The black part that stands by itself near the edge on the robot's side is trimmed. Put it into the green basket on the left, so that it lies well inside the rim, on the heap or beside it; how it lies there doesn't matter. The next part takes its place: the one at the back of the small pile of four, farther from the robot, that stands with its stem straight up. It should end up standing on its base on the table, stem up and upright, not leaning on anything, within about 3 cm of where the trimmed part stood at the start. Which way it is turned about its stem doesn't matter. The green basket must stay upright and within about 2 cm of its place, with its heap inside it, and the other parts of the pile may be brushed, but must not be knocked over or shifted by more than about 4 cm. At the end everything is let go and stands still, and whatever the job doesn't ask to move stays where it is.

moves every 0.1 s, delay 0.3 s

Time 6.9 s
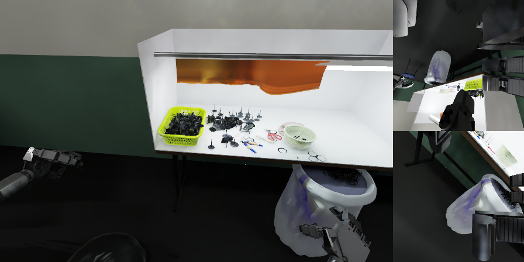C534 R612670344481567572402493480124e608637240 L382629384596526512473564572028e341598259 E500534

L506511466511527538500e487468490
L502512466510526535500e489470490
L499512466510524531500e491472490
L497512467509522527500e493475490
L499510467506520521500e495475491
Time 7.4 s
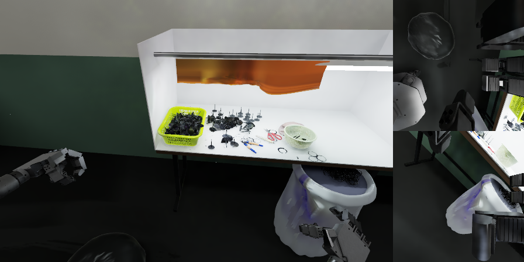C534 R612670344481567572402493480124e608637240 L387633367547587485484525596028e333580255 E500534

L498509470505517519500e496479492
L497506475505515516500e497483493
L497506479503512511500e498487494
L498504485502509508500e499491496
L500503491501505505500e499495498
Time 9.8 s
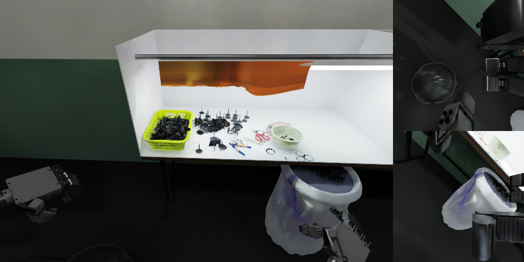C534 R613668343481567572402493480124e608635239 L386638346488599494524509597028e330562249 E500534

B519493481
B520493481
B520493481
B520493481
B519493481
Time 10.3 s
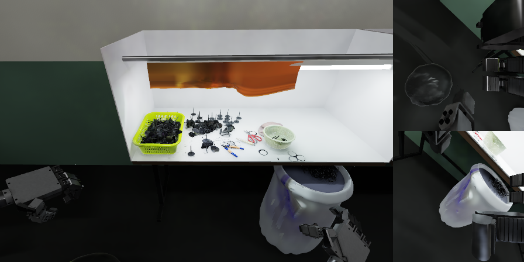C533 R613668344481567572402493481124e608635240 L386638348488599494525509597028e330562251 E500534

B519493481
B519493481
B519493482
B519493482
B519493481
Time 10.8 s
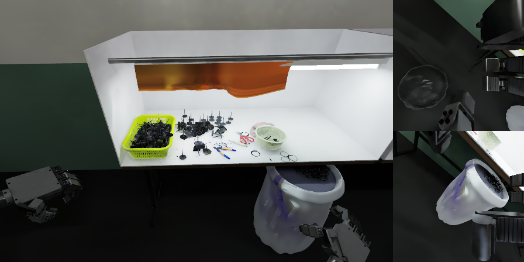C534 R615671343481567572402493481124e611638239 L388640346488599494524509597028e332565249 E500534

B519493481
B519493481
B520493481
B520493481
B520493482
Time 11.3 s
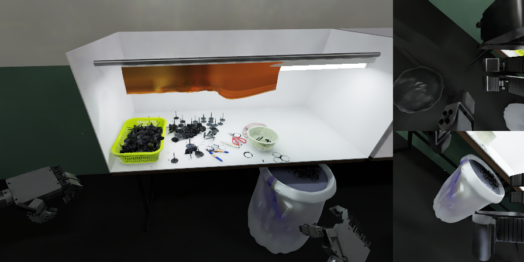C534 R612671344482567572402493481124e607637239 L385640348488599494525509596029e328565252 E500534

B519493482
B519493481
B519493481
B519493481
B519493481
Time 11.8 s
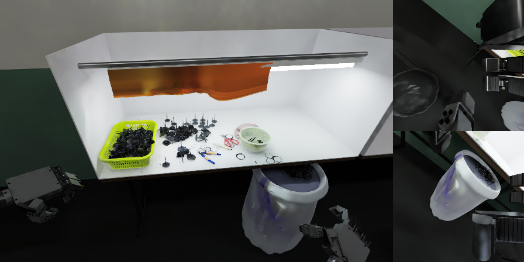C534 R612673346482567572402493482124e606640242 L385643352488599494525509596029e328567256 E500534

B519493482
B519493481
B519493482
B519493481
B520494481
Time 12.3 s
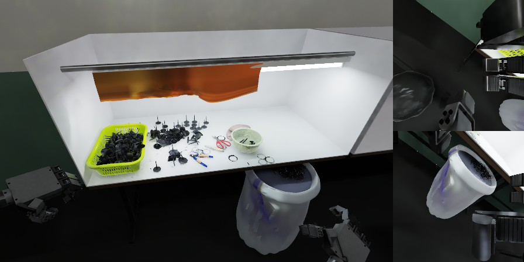C534 R609671337483567572402493483124e602638233 L382641346487599494527509596029e324565251 E500534

B520494481
B520494481
B519493481
B519493482
B519493482
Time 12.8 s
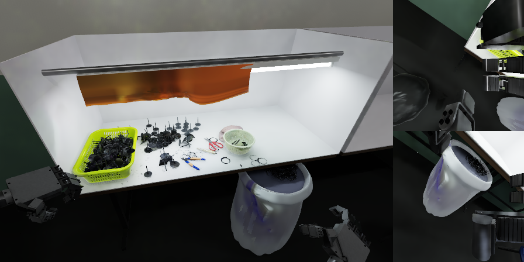C534 R614668343481567572402493481124e609635239 L387638347488599494525509597029e330563251 E500534

B519493481
B519493481
B519494481
B519494481
B519494481
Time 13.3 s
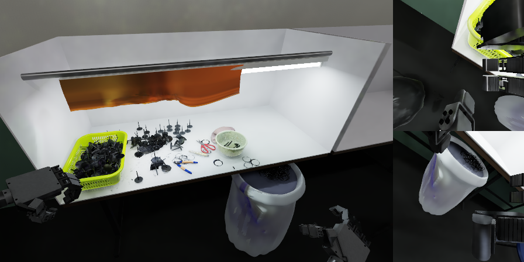C534 R613668341481567572402493481124e608635237 L386638345488599494525509597029e330562249 E500534

B520493482
B520493481
B520493481
B520493481
B519494481
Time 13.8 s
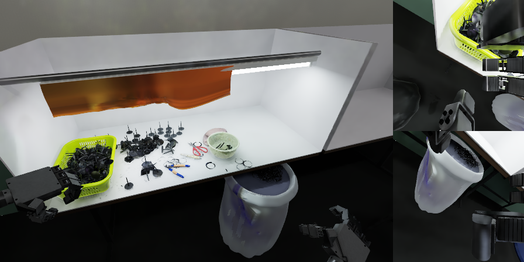C533 R613669345482567572402493481124e607635240 L386638349488599494525509596029e329563252 E500534

B519494482
B519494482
B519494482
B519493482
B519493481
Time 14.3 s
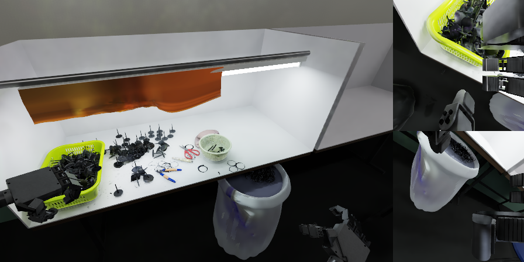C534 R613669344481567572402493481124e608636239 L386639347488599494525509597029e330563251 E500534

B519493481
B519494481
B520494481
B520494481
B520494481
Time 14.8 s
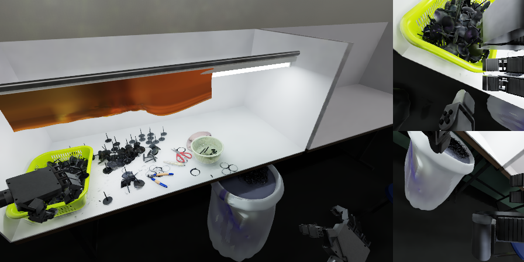C534 R610669341482567572402493482124e604636236 L383638347488599494526509596029e325563251 E500534

B519493481
B519493481
B519493482
B519494482
B519494482
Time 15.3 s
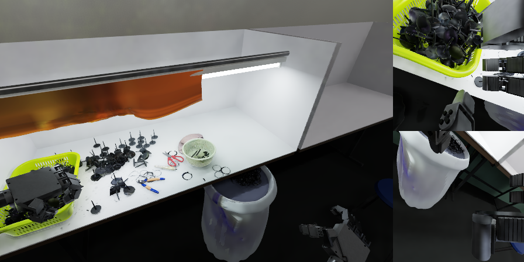C534 R614666344481567572402493480124e609633239 L387636346488599494524509597029e331560249 E500534

B519494481
B519494481
B515496486
B510497491
B506499495
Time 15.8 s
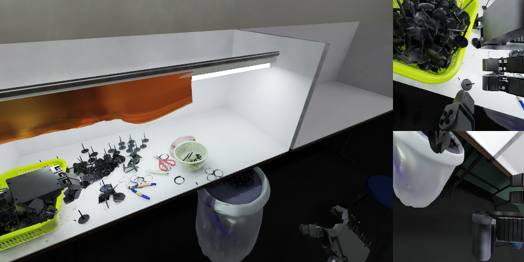C533 R611667343481567572402493480124e606634239 L384637346488599494524509597029e328561249 E500534

hold
hold
hold
hold
E685546
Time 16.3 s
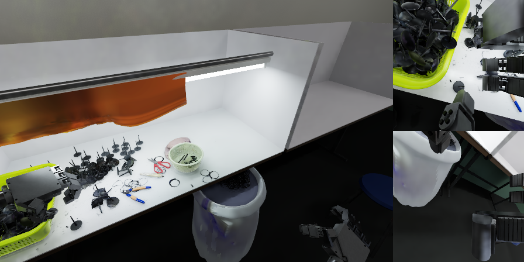C534 R616669343481567572402493481124e611636239 L389639347488599494525509597029e333564250 E502535

E685546
E642519
E570502
E517500
hold
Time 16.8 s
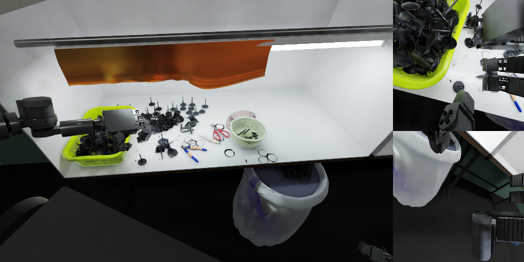C543 R648666290511567573402493521124e602633196 L440636382486599499560509579029e351561316 E524543

hold
L502510503500501500500e503511502
L504535507501504499500e509535504
L501557505501505500500e512552501
L497553498498503501500e510544497
L499522498e504518498
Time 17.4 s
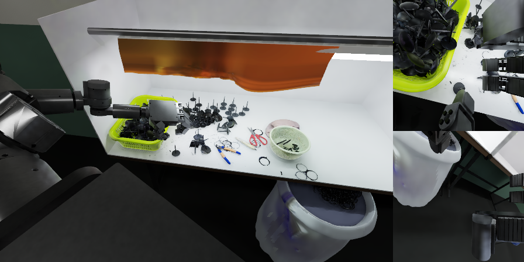C543 R653665253528567569410493543124e587632172 L473638393487599504578508562029e371562347 E537543

L500505499
hold
hold
hold
L502503500
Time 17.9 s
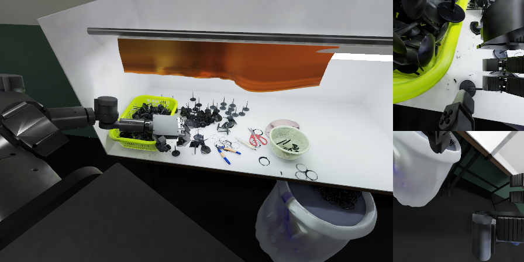C543 R653665255528567569410493543124e587632175 L473654395486599503581510558029e375577350 E537543

L503506501
L503507502
L503506502
L503505501
L502505501
L502505501
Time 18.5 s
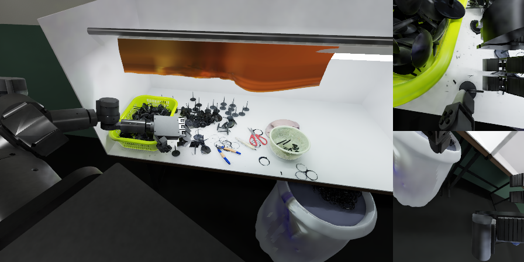C543 R653665255528567569410493543124e587632175 L474657396486599503580510559029e376579350 E537543

L502503501
L501502501
L500503500
L500504500
L500503500
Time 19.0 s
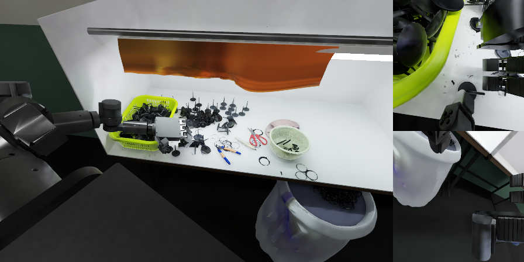C543 R653665255528567569410493543124e587632175 L475659397486599503580510559029e377582350 E537543

L500503500
L500503500
L500502500
L500502500
L500503500
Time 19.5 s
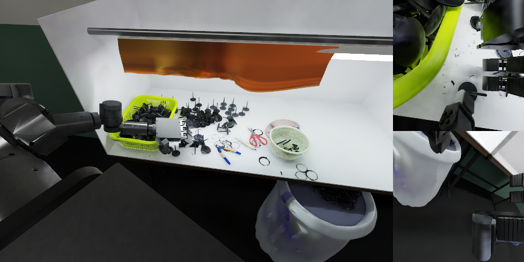C543 R653665255528567569410493543124e587632175 L475660397486599503580509559029e377583350 E537543

L500503500
L500502500
L500502500
L500502500
L500503500
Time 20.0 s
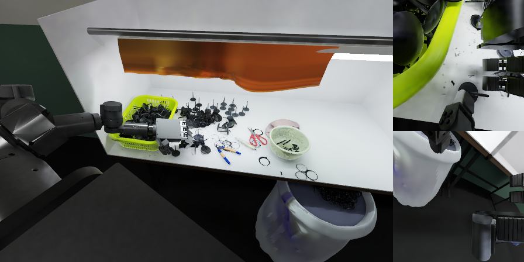C543 R653665255528567569410493543124e587632175 L475661397486599503581509559029e378584349 E537543

L501503500
hold
hold
hold
hold
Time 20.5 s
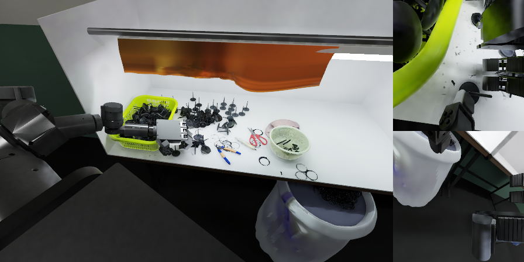C543 R653665255528567569410493543124e587632175 L475662397486599504581509559029e378585349 E537543

L500500499
hold
hold
hold
hold
hold
L500500498
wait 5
L500500500500500500478
L500500500500500500478
L500500500500500500509
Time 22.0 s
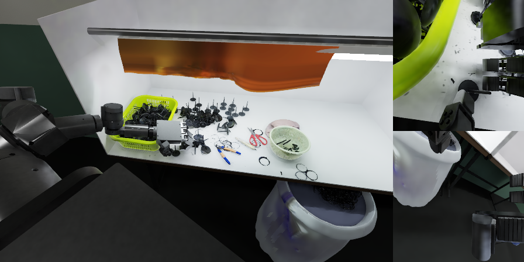C543 R653665255528567569410493543124e587632175 L476662396486599503581509558029e378585349 E537543

hold
hold
hold
hold
L500500500500500500493
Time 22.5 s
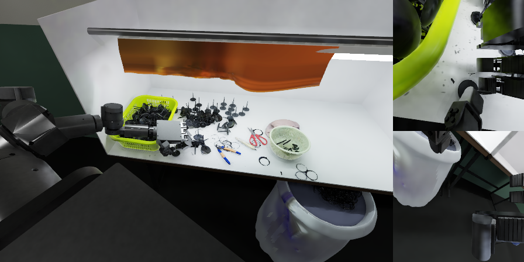C543 R653665255528567569410493543124e587632175 L476662396486599503581509558005e378585349 E537543

L500500500500500500493
hold
hold
hold
L500495500
L500490500
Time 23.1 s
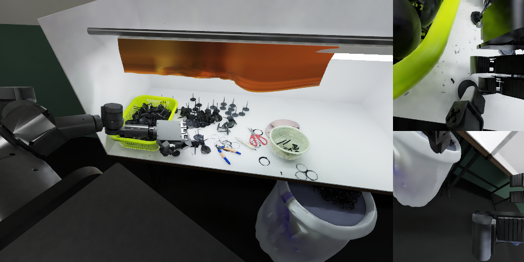C543 R653665255528567569410493543124e587632175 L476662396486599503581509558000e378585349 E537543

L500487500
L500486500
L500486500
L500490500
L499490501
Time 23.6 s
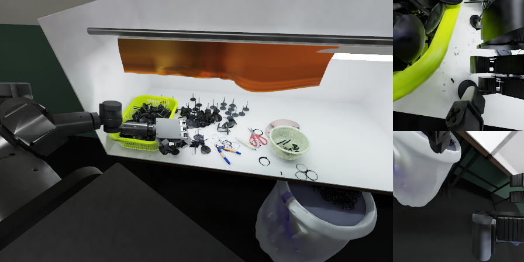C543 R653665255528567569410493543124e587632175 L475659396486599503581510559000e377582350 E537543

L499488501
L500486500
L500486500
L500486501
L500486501
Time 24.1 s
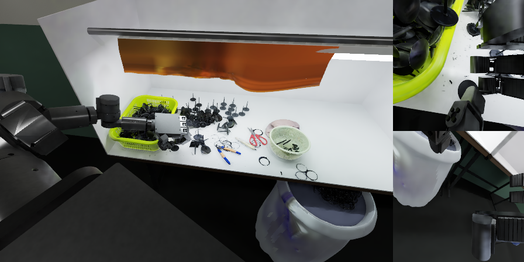C543 R653665255528567569410493543124e587632175 L475652396486599503581510559000e375576350 E537543

L500488500
L500488500
L499487500
L499486501
L500486501
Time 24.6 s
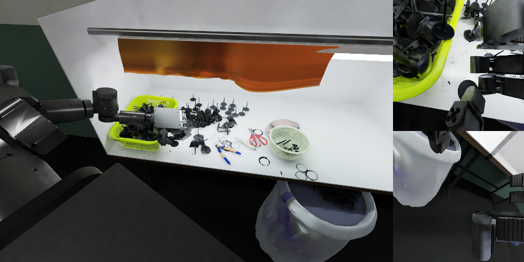C543 R653665255528567569410493543124e587632175 L476645396486599503581510559000e374571351 E537543

L500486501
L500486500
L500486500
L500491501
L500491501
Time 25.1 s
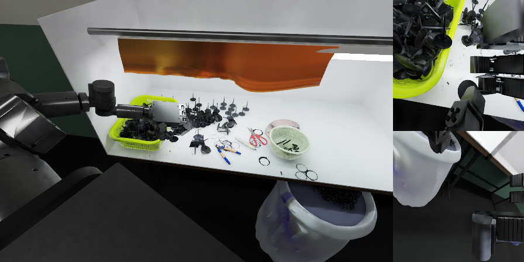C543 R653665255528567569410493543124e587632175 L476638396486599503580510559000e373565351 E537543

L500487500
L499486500
L500486500
L500486501
L500486501
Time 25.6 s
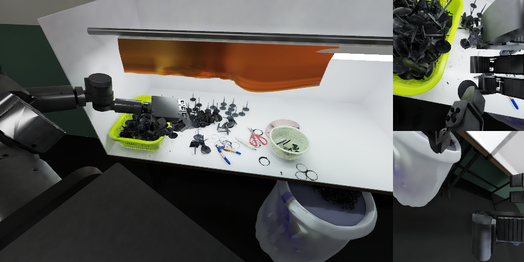C543 R653665255528567569410493543124e587632175 L475632395486599502580510559000e371561351 E537543

L500486501
L500486501
L499490501
L499496501
hold
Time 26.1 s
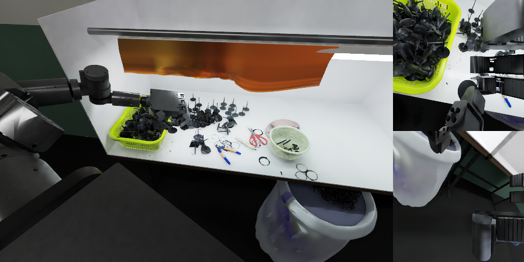C543 R653665255528567569410493543124e587632175 L476625395486599502580510559000e371556350 E537543

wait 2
L495501502500497500500
L490501505500493500500
L488500507500492500500
L493500504500496499500
L493500504499495499500
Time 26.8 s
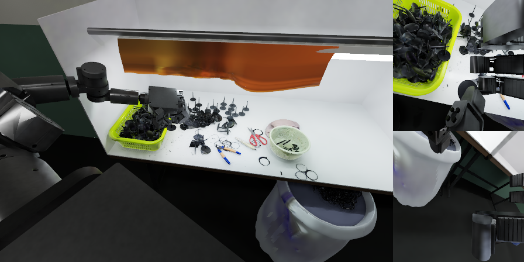C543 R653665255528567569410493543124e587632175 L474623397486599503579509561000e370554349 E537543

L490500506499493500500
L488500507500492500500
L488500506500492500500
L490500505499493499500
L489500506499493500500
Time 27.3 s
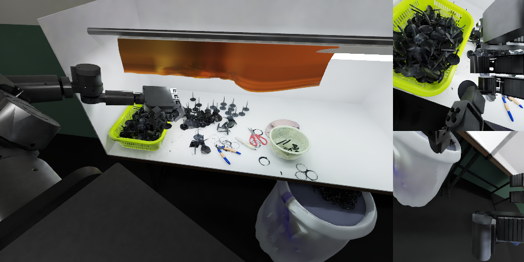C543 R653665255528567569410493543124e587632175 L469623400486599502571509570000e368550347 E537543

L489500507499492500500
L488500507500492500500
L489499507500492499500
L491499506500493499500
L491499505499493499500
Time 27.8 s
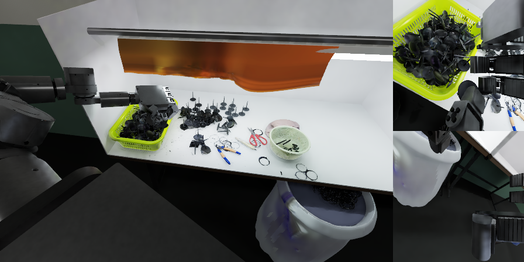C543 R653665255528567569410493543124e587632175 L462623403485599500560509579000e366548344 E537543

L490500506499493499500
L489500506499492499500
L490499506499492499500
L491498506497494499500
L496499503
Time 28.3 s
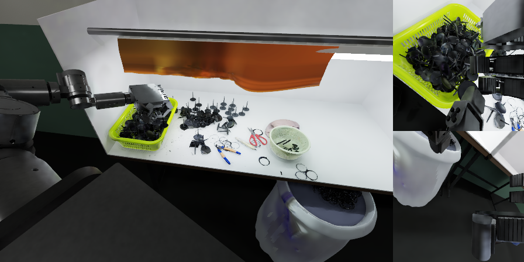C543 R653665255528567569410493543124e587632175 L456624407485599498549509587000e364548341 E537543

L499500500
hold
hold
hold
hold
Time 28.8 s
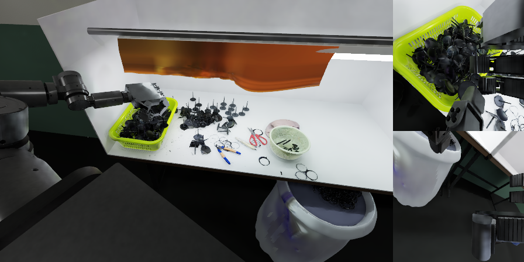C543 R653665255528567569410493543124e587632175 L453623409486599495543511590000e363548340 E537543

Le500500500
L500500500501501500500e500500500
L499501499501502501500e500500499
L498502499501503502500e499499499
L497502500503503503500e499499499
L495502501503503504500e499499498
L495501500502503503500e498499498
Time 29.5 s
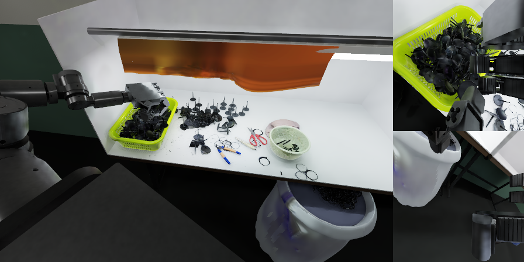C543 R653665255528567569410493543124e587632175 L453623408486599496545510589000e363548339 E537543

L492501503504504504500e498499497
L492501504503503504500e498499498
L492499506504503504500e499499498
L492498507504503504500e498500498
L493498506503502503500e499500498
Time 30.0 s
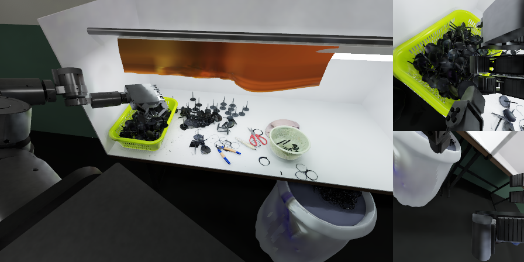C543 R651663252529567568410493544124e584630172 L450622408481598500550510586000e361545339 E537543

L493497507504501504500e499499498
L495497505502501503500e499499498
L495498504502501502500e499500499
L497499503502501502500e499501499
Le500500500
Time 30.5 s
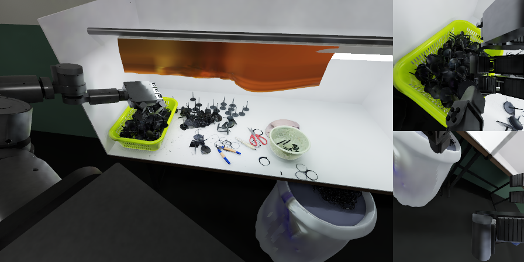C543 R651663252529567568410493544124e584630172 L447620411476597506552508585000e361544338 E537543

hold
hold
hold
hold
L499501501500499500500e500501500
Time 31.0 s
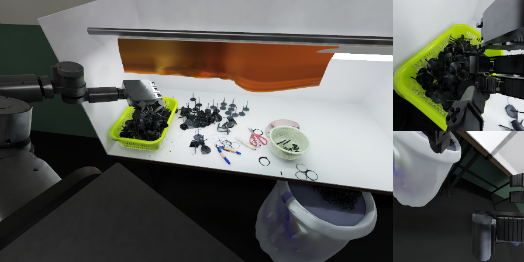C543 R651663252529567568410493544124e584630172 L446619412474596508552507585000e361544337 E537543

L496502504499495499500e500501500
L493503507498490498500e501500501
L491503509498485498500e501500502
L488504510498483497500e502500503
L484504510498481496500e502501503
L483503510499481496500e502500503
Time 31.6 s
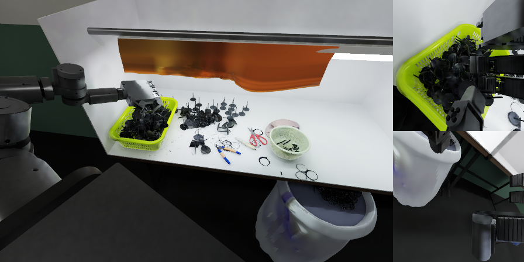C543 R651663252529567568410493544124e584630172 L443620414474597503543508590000e361544338 E537543

L483502508499481495500e502501503
L482501507500482495500e502501503
L484500505500485496500e502501502
L488500503500489497500e501501502
L493499502500493498500e501501501
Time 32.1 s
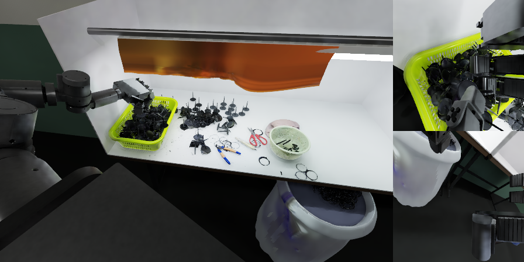C543 R651663252529567568410493544124e584630172 L435621419484599493509509599000e362545339 E537543

L497500501e501500501
hold
hold
hold
hold
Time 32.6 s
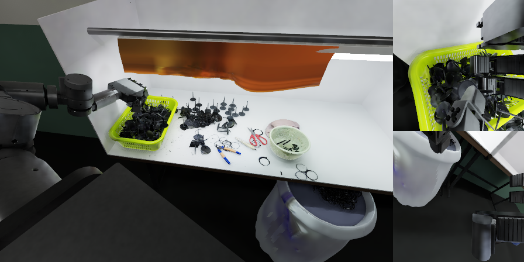C543 R651663252529567568410493544124e584630172 L431622420489599491495509600000e362545340 E537543

L501505500
L500511500
L500514500
L500514500
L500514499
L500510499
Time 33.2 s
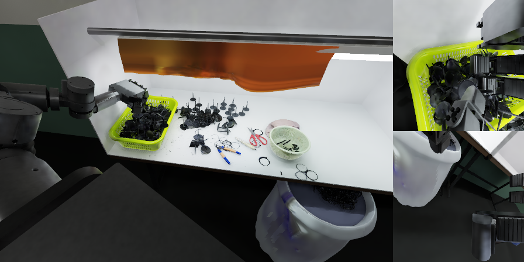C543 R651663252529567568410493544124e584630172 L431624420490599491496509600000e363546341 E537543

L500509500
L500510500
L500507500500500500531
L500503500500500500531
L500500500500500500517
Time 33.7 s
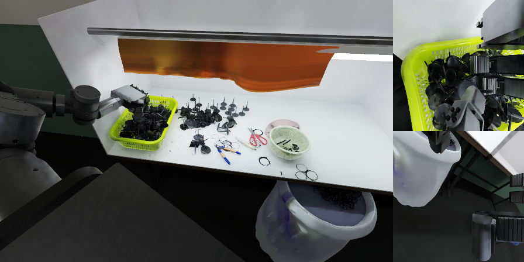C543 R651663252529567568410493544124e584630172 L431630420490599491496508600000e365548343 E537543

hold
hold
hold
L500494500500500500508
L500488500500500500508
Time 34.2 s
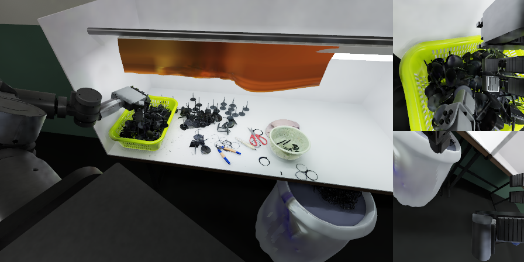C543 R651663252529567568410493544124e584630172 L431631421490599491495508600027e365549344 E537543

L499488500500500500505
L500487500500500500514
L500486500500500500513
L500485500500500499506
L500485500
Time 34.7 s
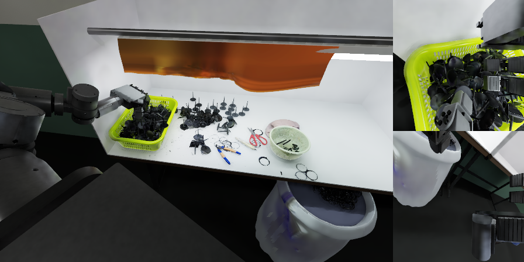C543 R651663252529567568410493544124e584630172 L431628420489599490496509599037e364547342 E537543

L500486500
L500492500
L501497500
hold
hold
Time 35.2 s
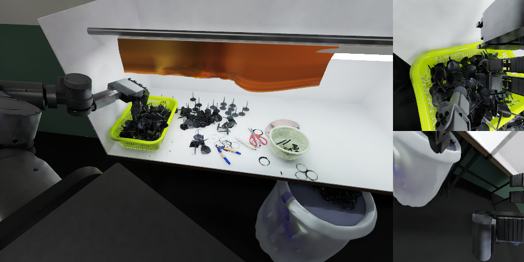C543 R651663252529567568410493544124e584630172 L431621420489599490496509599045e362545339 E537543

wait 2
L510502501500502500500e503505505
L537504501500506500500e512516518
L570505498499512500500e524528530
L594503493499516499500e535534537
L599499486499517498500e541533535
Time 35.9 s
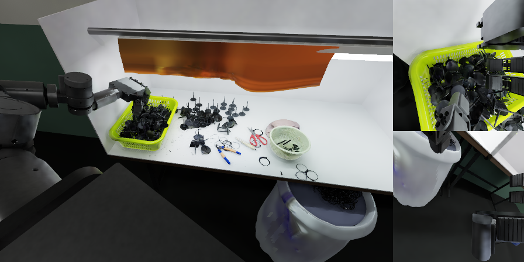C543 R651663252529567568410493544124e584630172 L434621420488599491498509600045e364546341 E537543

L585495482500515499500e539526527
L557493486500510499500e527516517
L522497494500504499500e510505506
L504500499
hold
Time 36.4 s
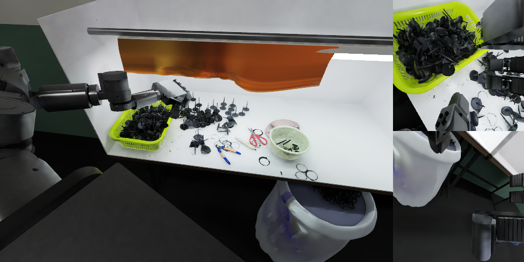C543 R651663252529567568411493544124e584630172 L478621414486599494525509596046e380561356 E537543

hold
hold
L501501501e501500500
L505504503499502500500e503501501
L509508505499504499500e505503502
L514513507499506499500e508504504
